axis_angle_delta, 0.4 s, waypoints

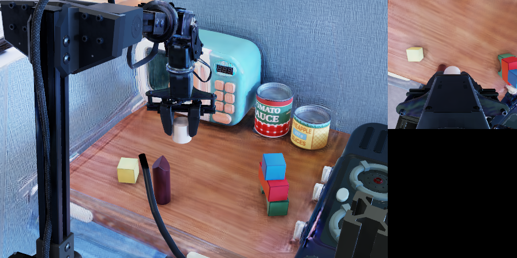R 326 55 123, -2 -2 -100, 40 -92 1, 28. Camera -193 -265 541, 71 41 -57, 50 -87 0

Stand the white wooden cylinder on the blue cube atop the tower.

position: 2.5 -9.9 2.0; rotation: 0.15 -0.22 -0.97 2.6; gripper: 0.0
